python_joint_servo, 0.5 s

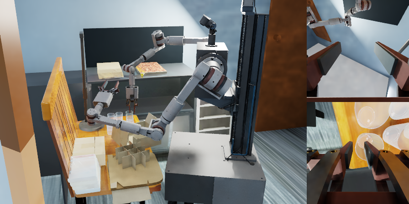R joints -4 69 -19 -74 92 68 -51, 529 -246 70, 2 1 -100, 97 24 2, 23. L joints -122 -94 88 -71 -112 92 -106, 568 97 393, -12 -90 42, 99 -14 -1, 63. Camera 80 1769 897, 13 -93 -34, -99 -14 0
right.servo_j([-0.069, 1.202, -0.337, -1.285, 1.600, 1.191, -0.895])
right.gripper.move(0.023)
left.servo_j([-2.125, -1.644, 1.536, -1.244, -1.947, 1.604, -1.845])
left.gripper.move(0.063)

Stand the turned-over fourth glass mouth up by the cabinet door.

right.servo_j([-0.032, 1.193, -0.329, -1.306, 1.623, 1.220, -0.893])
right.gripper.move(0.024)
left.gripper.move(0.064)
